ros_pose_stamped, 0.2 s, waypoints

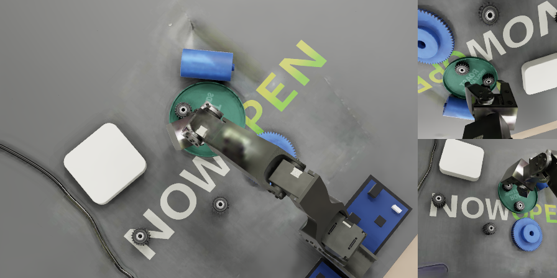R 176 8 26, 25 1 -97, 43 89 12, 38. Camera 67 103 714, 12 -14 -98, -76 -65 0
pose: {position: {x: 0.1762, y: 0.0077, z: 0.0256}, orientation: {x: 0.227, y: 0.966, z: 0.035, w: 0.119}}
gripper: {position: 0.0376}

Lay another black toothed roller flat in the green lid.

pose: {position: {x: 0.1714, y: 0.0288, z: 0.0363}, orientation: {x: 0.187, y: 0.976, z: 0.037, w: 0.105}}
gripper: {position: 0.0403}
